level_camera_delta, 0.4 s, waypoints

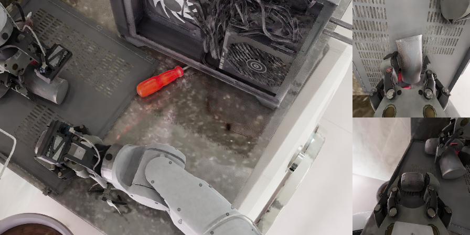R -252 829 245, -91 27 32, 33 0 94, 58. L -280 838 378, 29 94 -19, -50 -2 -87, 60. Camera 861, 0 94 34, 100 0 0

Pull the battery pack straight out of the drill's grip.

R499501500500500500525 L500498501500500500522
